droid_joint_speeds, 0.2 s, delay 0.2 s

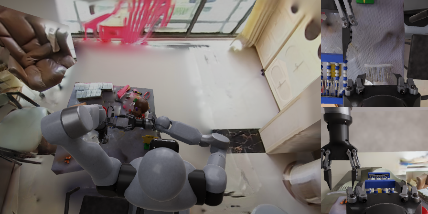R joints -10 72 -49 91 53 2 -24, 377 309 240, 0 100 0, 100 0 -1, 71. L joints 73 77 -8 -129 -67 -1 34, 269 357 216, -4 7 -100, -100 -9 3, 61. Camera -130 -1 1291, 52 3 -86, 8 -100 1

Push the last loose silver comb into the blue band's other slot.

[0.00, 0.00, 0.00, 0.00, 0.00, 0.00, 0.00, 0.39, 0.13, -0.04, -0.38, 0.36, 0.04, 0.26, 0.28, 0.47]
